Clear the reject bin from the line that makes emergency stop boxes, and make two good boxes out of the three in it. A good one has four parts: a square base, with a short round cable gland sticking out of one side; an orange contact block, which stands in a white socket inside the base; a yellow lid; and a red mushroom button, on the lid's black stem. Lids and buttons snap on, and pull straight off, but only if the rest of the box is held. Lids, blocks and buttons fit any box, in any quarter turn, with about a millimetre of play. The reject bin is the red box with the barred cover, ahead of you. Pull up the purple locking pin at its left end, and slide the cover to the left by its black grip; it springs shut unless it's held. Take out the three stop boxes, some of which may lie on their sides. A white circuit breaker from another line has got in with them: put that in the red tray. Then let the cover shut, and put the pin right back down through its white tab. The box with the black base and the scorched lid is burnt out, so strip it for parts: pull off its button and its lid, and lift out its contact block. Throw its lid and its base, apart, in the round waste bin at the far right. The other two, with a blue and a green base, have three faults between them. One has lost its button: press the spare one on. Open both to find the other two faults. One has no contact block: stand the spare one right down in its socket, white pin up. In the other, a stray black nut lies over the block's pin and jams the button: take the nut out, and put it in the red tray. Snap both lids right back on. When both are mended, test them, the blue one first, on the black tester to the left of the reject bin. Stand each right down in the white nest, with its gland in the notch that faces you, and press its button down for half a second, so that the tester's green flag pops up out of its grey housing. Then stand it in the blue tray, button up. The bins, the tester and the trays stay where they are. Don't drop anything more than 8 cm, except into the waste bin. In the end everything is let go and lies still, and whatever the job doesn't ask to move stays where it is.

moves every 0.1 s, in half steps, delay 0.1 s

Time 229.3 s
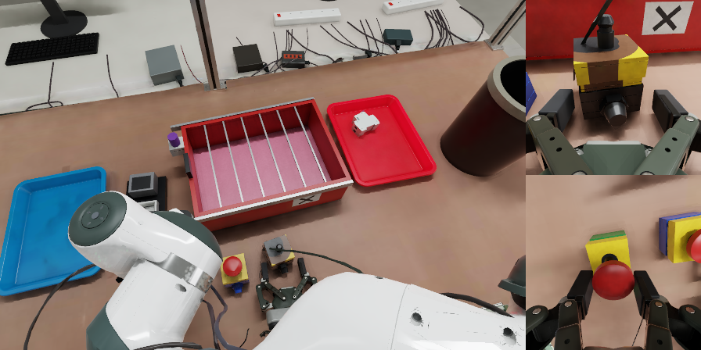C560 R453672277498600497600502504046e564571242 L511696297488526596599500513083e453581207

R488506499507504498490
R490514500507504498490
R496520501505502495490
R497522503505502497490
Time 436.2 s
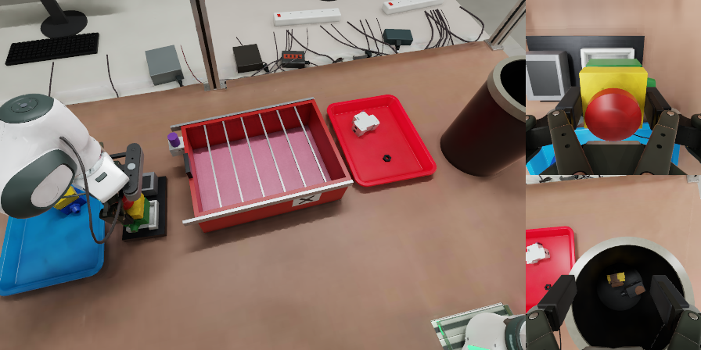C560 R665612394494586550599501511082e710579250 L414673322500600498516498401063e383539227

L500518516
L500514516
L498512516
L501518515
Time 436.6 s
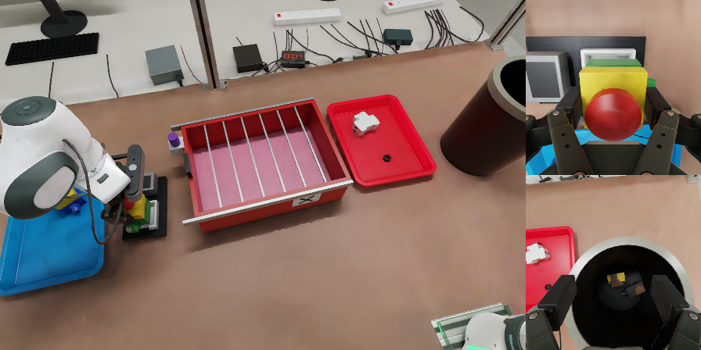C560 R665612394494586550599501511082e710579250 L414674322500600499516499401063e383539228

L501522513
L502520509
L502512509
L502504509
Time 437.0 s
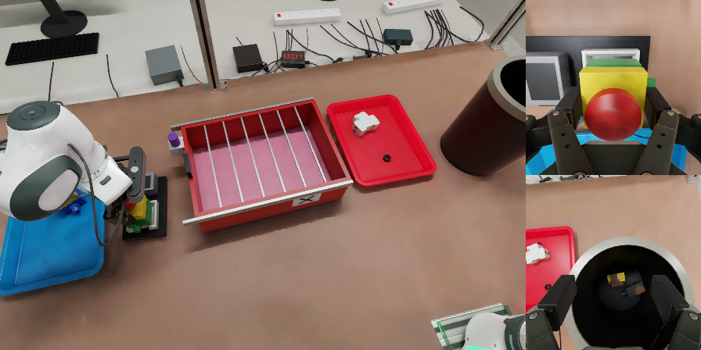C560 R665612394494586550599501511082e710579250 L414677323500600499515499401063e383540230

L502498509
L502496509
L502496509
L502496509
L501498506
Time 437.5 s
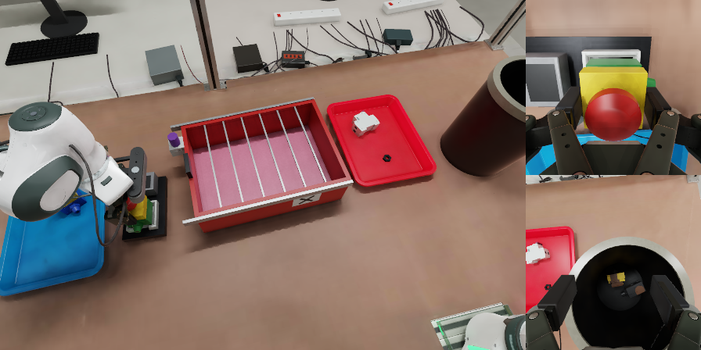C560 R665612394494586550599501511082e710579250 L414677323501600499515499401063e383540230

hold
hold
hold
hold
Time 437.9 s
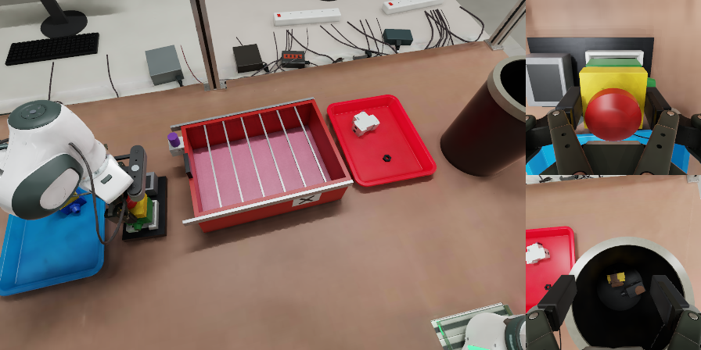C560 R665612394494586550599501511082e710579250 L414677324501600500516500401063e383540231

hold
hold
hold
hold
L500500498
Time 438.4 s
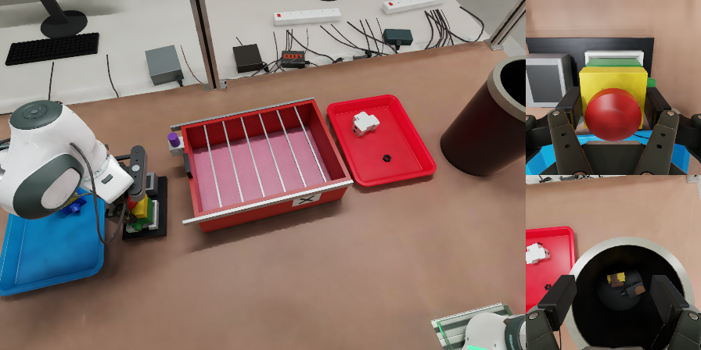C560 R665612394494586550599501511082e710579250 L414678324501600499516499401063e383541231

L500502498
L500506498
L500510500
L500514500
L500516500
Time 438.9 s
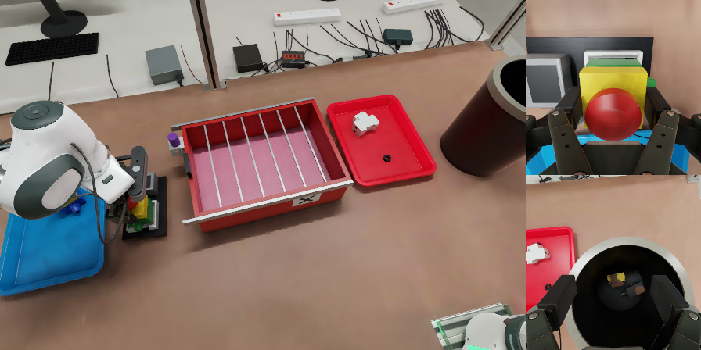C560 R665612394494586550599501511082e710579250 L414678324500600499515499401063e383541231

L501516502
L503514503
L503510505
L503506505
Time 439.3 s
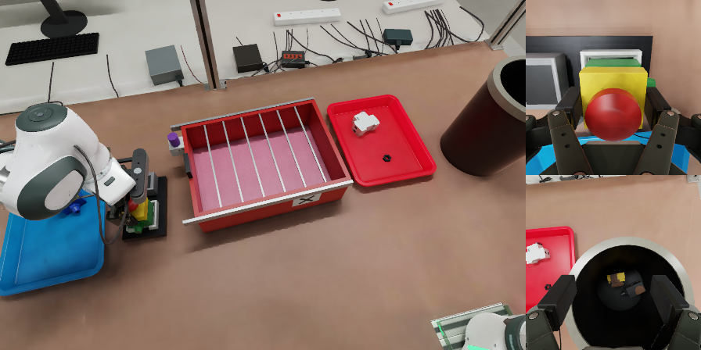C560 R665612394494586550599501511082e710579250 L414680323500600498515498401063e383542232

L503506505
L503504505
L503504505
L501502502
hold
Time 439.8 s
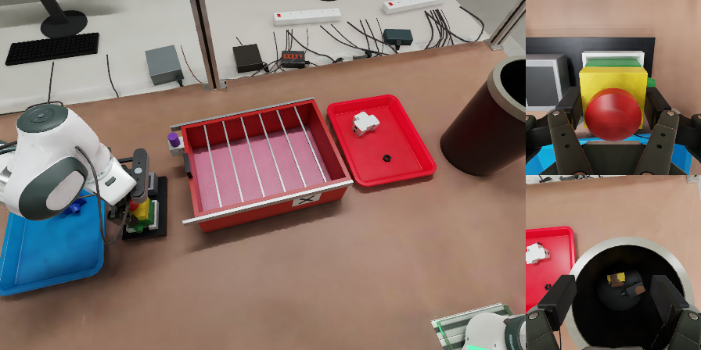C560 R665612394494586550599501511082e710579250 L414680324500600499515499401063e383542233

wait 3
L502504499
L502510499
L502516499
L502520499
L502524499
